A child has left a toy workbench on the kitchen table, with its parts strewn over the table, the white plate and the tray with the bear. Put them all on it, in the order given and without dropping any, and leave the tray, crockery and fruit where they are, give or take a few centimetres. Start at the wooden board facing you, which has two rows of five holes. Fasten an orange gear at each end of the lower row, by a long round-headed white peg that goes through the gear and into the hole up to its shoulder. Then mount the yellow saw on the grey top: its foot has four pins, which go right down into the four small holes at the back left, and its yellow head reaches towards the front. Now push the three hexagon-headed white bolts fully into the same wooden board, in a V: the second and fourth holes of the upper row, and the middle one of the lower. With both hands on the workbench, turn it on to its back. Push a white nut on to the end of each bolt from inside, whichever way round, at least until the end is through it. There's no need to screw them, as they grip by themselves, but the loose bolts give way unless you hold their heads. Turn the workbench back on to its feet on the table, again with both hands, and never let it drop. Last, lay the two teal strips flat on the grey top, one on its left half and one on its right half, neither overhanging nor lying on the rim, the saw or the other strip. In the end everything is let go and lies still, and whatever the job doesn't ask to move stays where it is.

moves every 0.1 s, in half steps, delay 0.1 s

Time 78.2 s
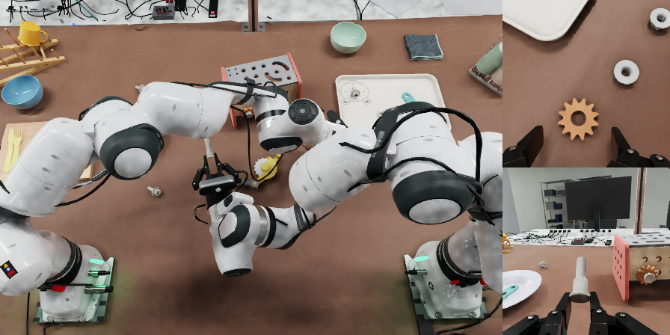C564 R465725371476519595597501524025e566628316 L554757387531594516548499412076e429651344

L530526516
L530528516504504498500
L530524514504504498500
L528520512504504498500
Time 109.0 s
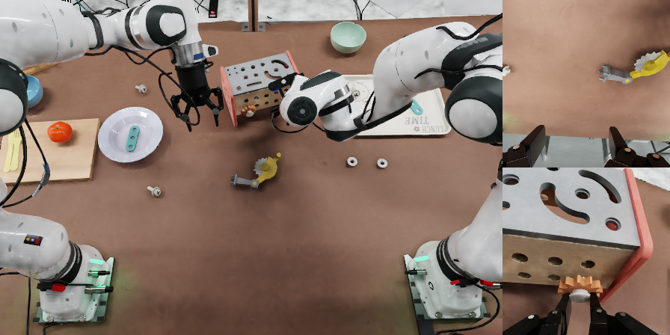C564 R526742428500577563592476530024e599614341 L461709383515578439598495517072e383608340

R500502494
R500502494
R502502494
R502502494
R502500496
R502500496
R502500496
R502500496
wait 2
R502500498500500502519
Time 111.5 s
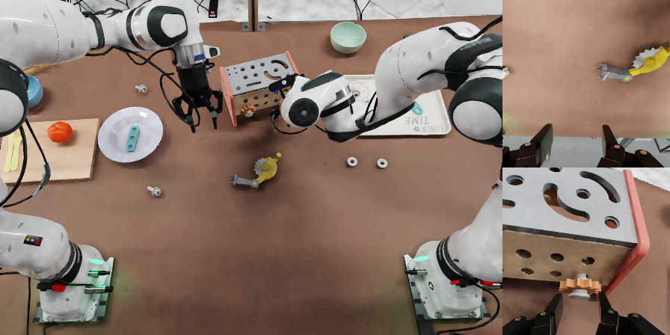C564 R526740426499577563592476531044e600612338 L462710382514578439599493513053e383608339

R526418434 L520530490516538498500
R532416442 L518532494516538498500
R538414448 L520534496514538498500
R540414452496500494500 L520536496514538496500
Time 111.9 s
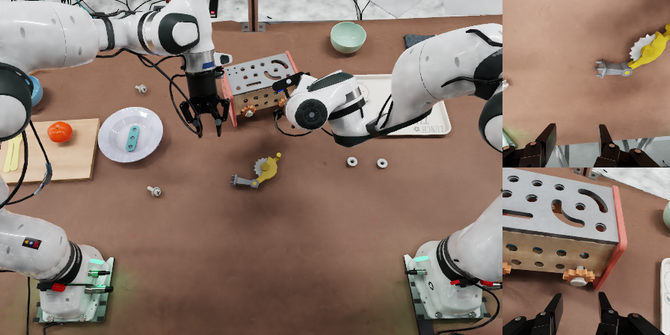C564 R528728418498577564593477530044e605605328 L466711379506581442599489496050e386608338

R540418456496500496500 L522536498514536496500
R540416456 L522536500514536496500
R538416454 L522536498514538496500
R536418454 L522536498514538496500
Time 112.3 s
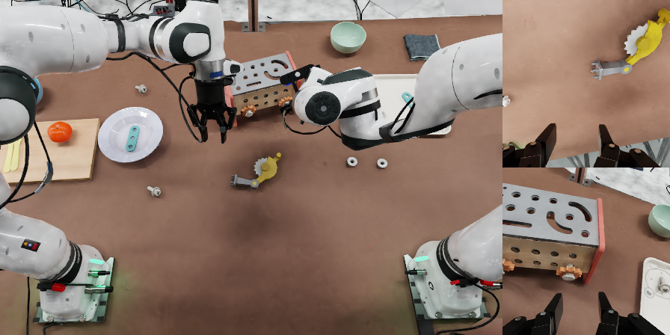C564 R532717414498577564593477530044e611599318 L468714377500584446597487480050e388609338

R534414454 L524536498514538496500
R534414454 L526536498514538496500
R532414456 L524534500514536496500
R524440464 L528536498516542494500
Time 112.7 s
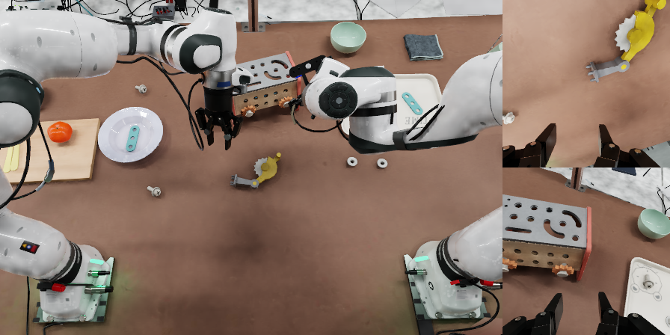C564 R537703408498577564593477530044e618595304 L472718374494588452591485461050e390609338

R516466472 L532538496518546494500
R508490480496500494500 L534542492520550492500
R504502486494500494500 L538542488520552492500
R498504490494500494500 L538542488520554492500
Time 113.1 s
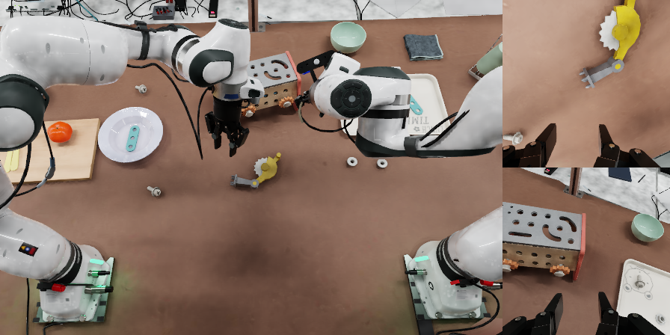C564 R540697405498576565593477530044e622595297 L476722372488591461579485441050e393610337

R496502494 L538542490520554492500
R496498498 L538540492520554492500
R496496504 L540540492520554492500
R496496506 L540540490520554490500
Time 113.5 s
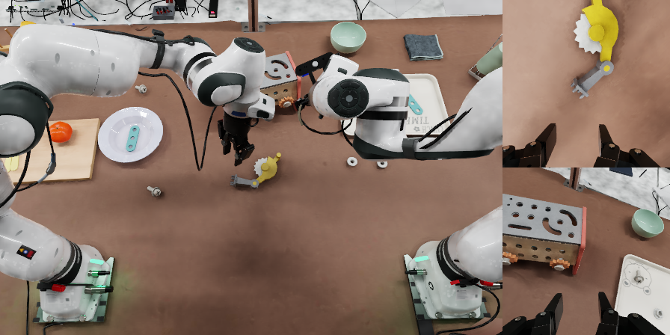C564 R540698404500578563592476531044e622595297 L481726368484595474560488421050e396610335

R496496506 L542540490520554490500
R496498504 L542540490518554490500
R496500502 L542538490518552490500
R496502502 L544536488518552490500
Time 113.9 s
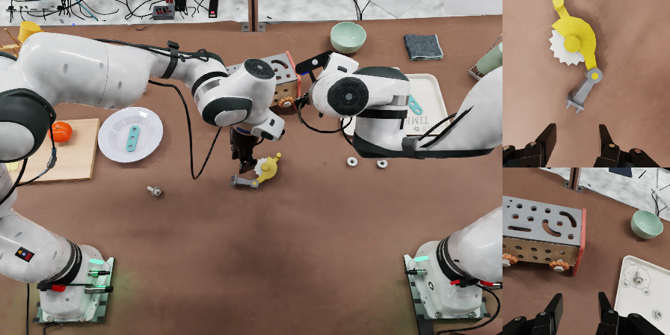C564 R540697404500577563592475531044e623595297 L486731365484598486537493407050e398610333

R498504500 L544536488520552490500
R498504500 L534528492514538492500
R498504500 L534526492514536494500
R498504500 L532524496512534494500
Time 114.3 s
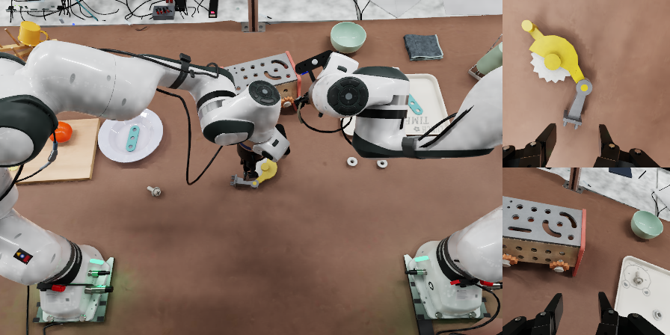C564 R540696404500577563592475531044e623595297 L490735363486599497517499401050e399610332

R498504500 L534524498514534492500
L530520498510526494500
L528518498508522494500
L528516498508520496500
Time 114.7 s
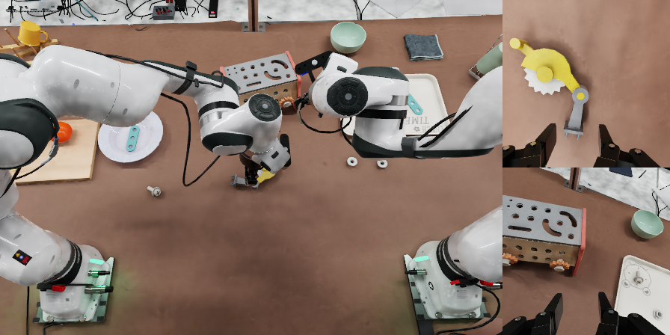C564 R540697404500578563592475531044e622595297 L493737361489599504501504400050e400609331

L530516500508522494500
L530518496508524494500
L532520494508524494500
L528516496508518496500
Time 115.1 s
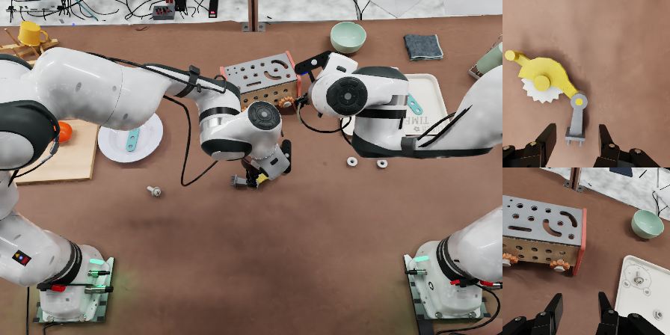C564 R540697404500578563592475531044e622595297 L494739360491599508491507401050e401610330

L524512500506512496500
L522510502504508498500
L520508506502506498500
L518508506
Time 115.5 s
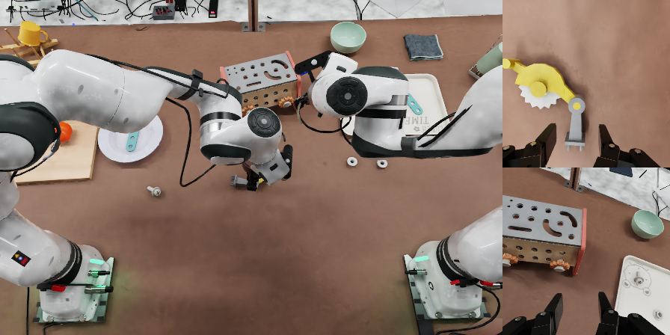C564 R540697404500578563592475531044e622595297 L495739359492599510487509401050e401610330

L518508506
L518508504
L516504504
L514500504
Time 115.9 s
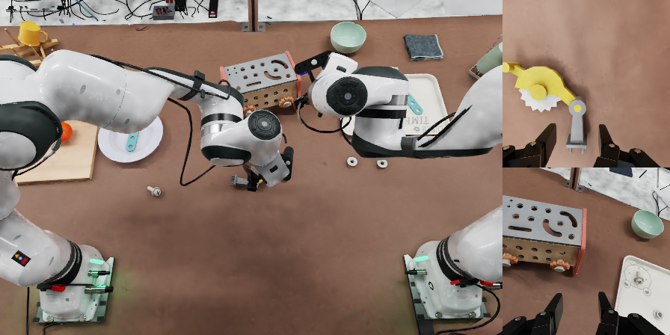C564 R540697404500578563592475531044e622595297 L496740359492599511484510402050e402610331

L510498506
L504498504
hold
L496498498
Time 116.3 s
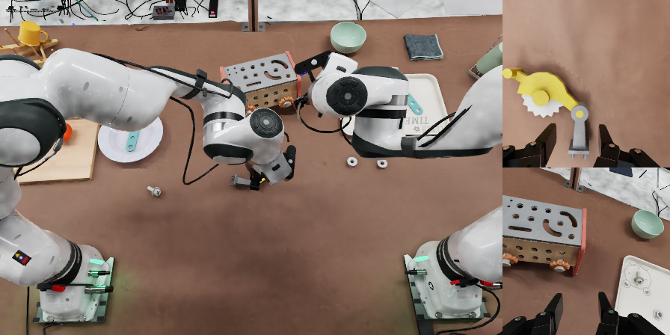C564 R540697404500578563592475531044e622595297 L498741360494599511484509402050e402611333

L496498498
L496498498
L496498500
L496498500
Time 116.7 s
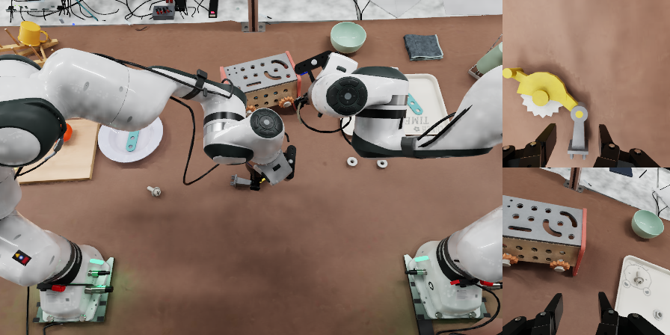C564 R540697404500578563592475531044e622595297 L498741360493599510485509402050e402611333

hold
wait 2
L498524506
L496544510502498500500
L496550508
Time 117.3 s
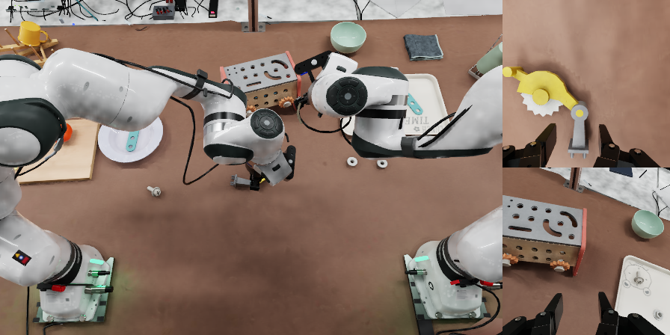C564 R540697404500578563592475531044e622595297 L497741360493599511485510402050e402612333

L498560506
L504558504
L506550504
L508544502
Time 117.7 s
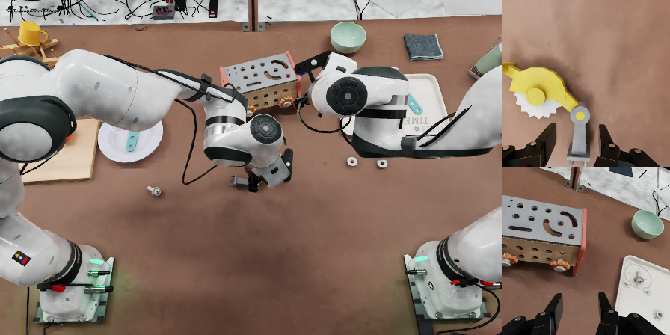C564 R540697404500578563592475531044e622595297 L496747362492599512486510402050e404614335

L508536504
L508532504
L510524504
L510524504
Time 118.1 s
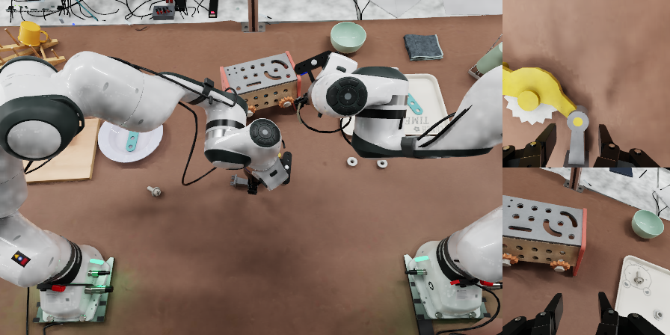C564 R540697404500578563592475531044e622595297 L495752362492599511486510402050e405616337

L510524504
L508526504
L508528502
L508524502
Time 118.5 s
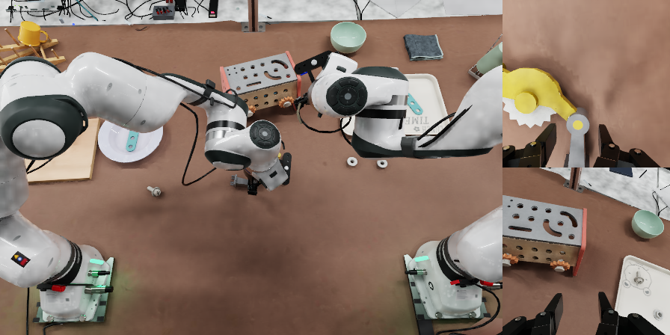C564 R540697404500578563592475531044e622595297 L495754362492599511486510402050e406617338

L510518502
L510514502
L510510502
L508510502
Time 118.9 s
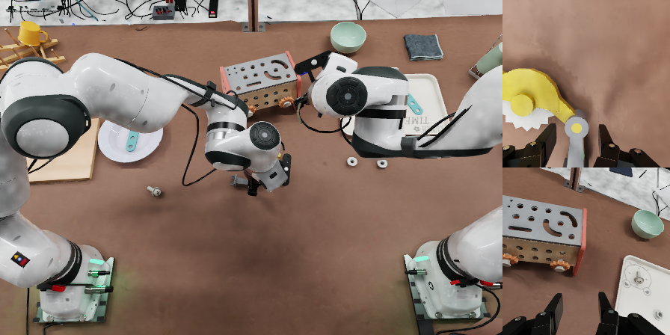C564 R540697404500578563592476531044e622595297 L495756362492599511486510402050e407618339

L508510502
L506508500
L504506500
L504504500
